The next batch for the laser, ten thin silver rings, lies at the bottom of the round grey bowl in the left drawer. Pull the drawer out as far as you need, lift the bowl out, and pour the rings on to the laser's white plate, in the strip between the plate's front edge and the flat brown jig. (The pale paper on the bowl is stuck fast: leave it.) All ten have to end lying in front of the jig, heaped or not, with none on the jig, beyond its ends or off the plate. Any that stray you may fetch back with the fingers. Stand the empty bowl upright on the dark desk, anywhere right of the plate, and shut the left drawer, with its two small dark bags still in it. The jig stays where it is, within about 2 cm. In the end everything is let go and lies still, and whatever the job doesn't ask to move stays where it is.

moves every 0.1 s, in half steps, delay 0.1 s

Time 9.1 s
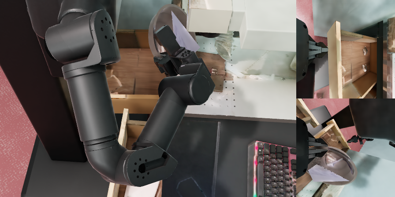C556 R507731443458563566576484563010e484694333 L439791508564577495492500400000e402671527

R498492504
R496496504
R498496504
R498498504
R496498504
R498498504
R498498502
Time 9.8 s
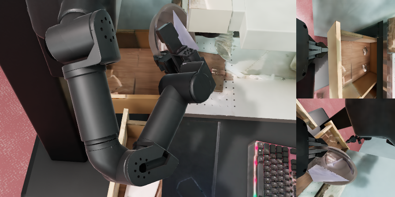C556 R507730443457562566577487563010e485694334 L439791508564577495492500400000e402671527

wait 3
R500504498504498502492
R502508496510496505492
R505518490519492508492
R505524486523490510492
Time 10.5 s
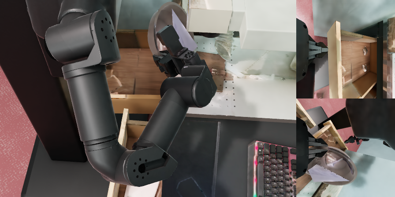C556 R506730443454556568575484564010e484695334 L439791508564577495492500400000e402671527

R507528483525492512492
R507528483527490514492
R507528483527490514492
R507528485525492512492
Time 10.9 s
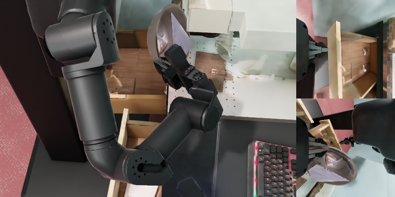C556 R507733440444538573571476566010e483699338 L439791508564577495492500400000e402671527

R505524488521494514492
R505518490518494519492
R505510494514498519492
R508504497510500519492
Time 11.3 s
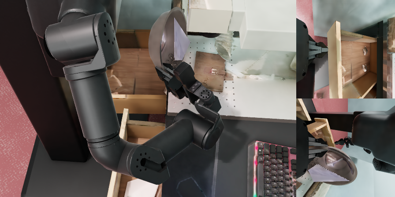C556 R508736438437520575570474566010e484705345 L439791508564577495492500400000e402671527

R508500495506500518492
R510500495506500518492
R510500495506500518492
R510500497505500516492
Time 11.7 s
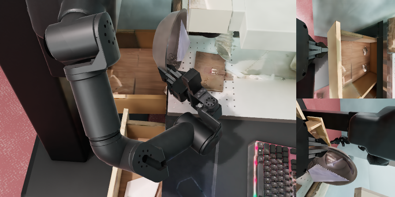C556 R510736437435507576573479564010e484707348 L439791508564577495492500400000e402671527

R508500495505500516492
R506502496505500516492
R504504498505500516492e515498507
R504502498506500518492e518496504
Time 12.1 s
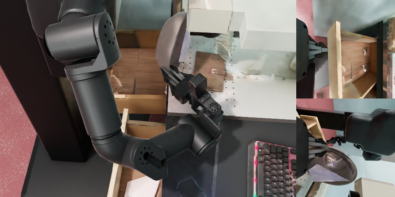C556 R512735436435496576576484563010e485709351 L439791508564577495492500400000e402671527

R506502496503498516492
R506502496503498514492
R504502498503500510492
R502504498503500508492
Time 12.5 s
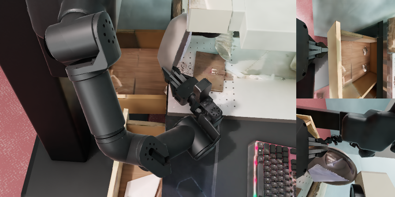C556 R513734436436486576577489563010e487709352 L439791508564577495492500400000e402671527

hold
Re512494497
Re512492495
R502504496
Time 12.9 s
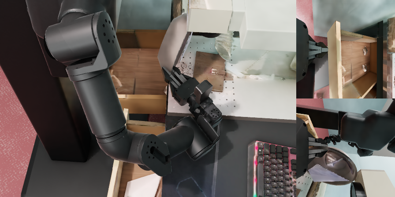C556 R513735436437483575577491563010e487709353 L439791508564577495492500400000e402671527

hold
hold
hold
hold
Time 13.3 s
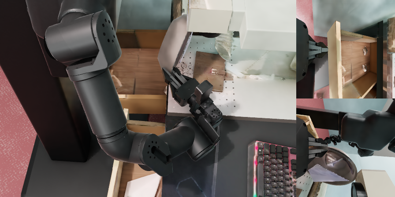C556 R513735436436484575577491563010e488708353 L439791508564577495492500400000e402671527

hold
hold
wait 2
R492500503498500496492 L506500501
R485500507497500492492 L514500501
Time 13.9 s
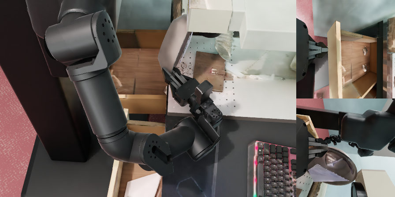C556 R513735436437484576577491563010e488708352 L440791508564577495492500400000e402671527

R469494511494498482492 L526498500
R457492516490498475492 L536498499
R456486504485498463492 L552498500e512500525
R459480495482498455492 L564498499e515502529
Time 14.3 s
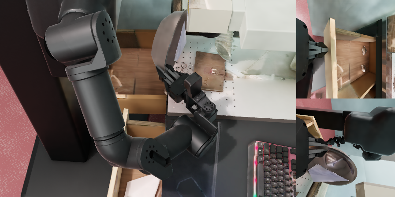C556 R507735438435499576575484564010e486705346 L445791507563577495492500400000e402671529

R478482472480498450492 L586494493
R492490455479498446492 L598494492
R512500427477500444492 L604494493
R520506410477500444492 L604494493
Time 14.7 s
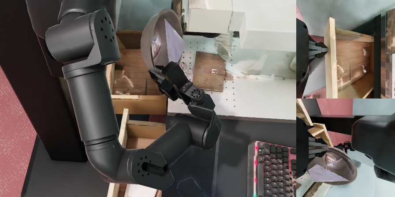C556 R503734431441534573566468568010e483693333 L459792506562578495492500400000e405672534

R535512391477500448492 L602494495
R542512382480500454492 L602492495
R548516377480502456492 L602492495
R548518377480502458492 L604492495
